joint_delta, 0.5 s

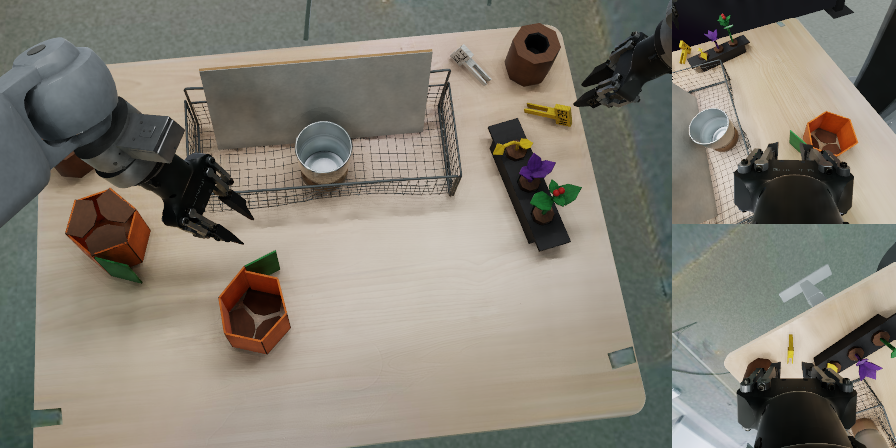R joints 25 52 -117 57 -104 6 38, 592 -349 95, 19 31 -93, -86 51 0, 31. L joints 1 -43 63 -78 -22 -4 65, 435 126 132, -21 -50 -84, -90 43 -3, 33. Camera 100 46 1077, 33 -4 -94, -11 -99 0

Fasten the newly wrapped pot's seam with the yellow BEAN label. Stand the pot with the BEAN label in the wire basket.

R500500500500500500500499 L522539493493464480496501
